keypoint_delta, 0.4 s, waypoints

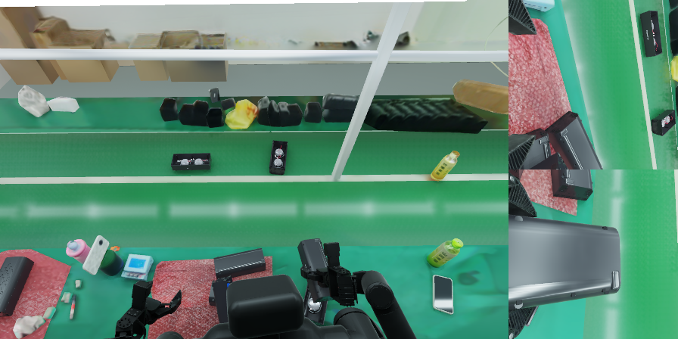R 231 1074 384, -19 82 54, 98 12 16, 91. L -322 1035 306, 22 62 75, 96 1 -28, 108. Camera 1244, -1 77 64, 100 1 0

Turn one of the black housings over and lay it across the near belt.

R488486517491487473397489499 L523482535520519439548513501
